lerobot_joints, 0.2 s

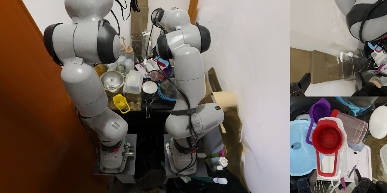R joints 20 36 -21 -84 36 102 111, 644 -50 216, -23 38 -90, -80 45 39, 74. L joints -34 0 26 -96 -15 130 88, 688 65 574, 53 -29 -80, -84 -8 -53, 89. Camera -309 -5 959, 60 3 -80, 2 -100 -2
{"right_j1.pos": 20.4, "right_j2.pos": 36.2, "right_j3.pos": -20.9, "right_j4.pos": -83.8, "right_j5.pos": 35.9, "right_j6.pos": 101.7, "right_j7.pos": 111.2, "right_grip.pos": 83, "left_j1.pos": -34.1, "left_j2.pos": -0.3, "left_j3.pos": 26.4, "left_j4.pos": -95.5, "left_j5.pos": -14.9, "left_j6.pos": 129.6, "left_j7.pos": 87.9, "left_grip.pos": 100}

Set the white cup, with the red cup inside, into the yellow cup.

{"right_j1.pos": 20.0, "right_j2.pos": 38.1, "right_j3.pos": -20.6, "right_j4.pos": -84.4, "right_j5.pos": 36.8, "right_j6.pos": 103.4, "right_j7.pos": 111.5, "right_grip.pos": 82, "left_j1.pos": -34.1, "left_j2.pos": -0.3, "left_j3.pos": 26.4, "left_j4.pos": -95.5, "left_j5.pos": -14.9, "left_j6.pos": 129.6, "left_j7.pos": 87.9, "left_grip.pos": 100}
